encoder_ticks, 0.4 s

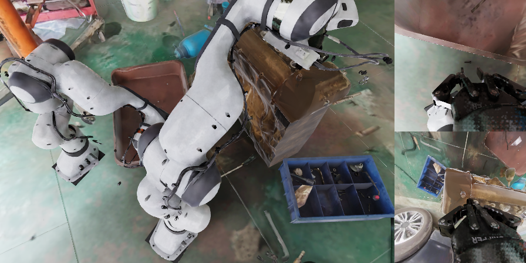R joints 6 -10 -17 -75 -5 81 0, 482 -437 658, 25 -7 -97, 26 97 0, 7. L joints -57 8 -15 -137 13 137 35, 162 -132 95, 8 15 -99, 87 -50 0, 44. Camera -146 -496 1198, 42 29 -86, 56 -83 0
2114,1935,1855,1192,1994,2966,2050,7,1395,2140,1880,486,2195,3610,2452,44

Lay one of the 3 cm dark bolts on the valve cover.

2100,1990,1831,1263,2014,2951,2038,0,1390,2184,1882,497,2222,3640,2423,43
